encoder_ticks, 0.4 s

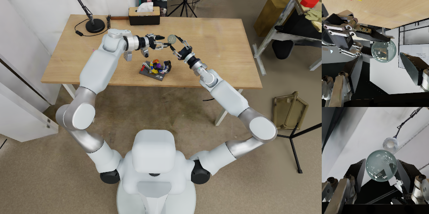R joints -94 -43 70 97 -94 -22 -3, 639 -88 228, 70 66 26, -41 67 -62, 50. L joints 86 75 -59 -67 33 -25 -41, 613 -55 243, 47 -82 -33, 85 52 -7, 59. Camera -131 -18 877, 48 -1 -88, 0 -100 1
982,1564,2846,3157,982,1802,2009,50,3021,2896,1374,1290,2420,1761,1580,59

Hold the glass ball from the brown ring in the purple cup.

979,1567,2851,3157,979,1805,2009,37,3015,2912,1362,1313,2468,1733,1596,60
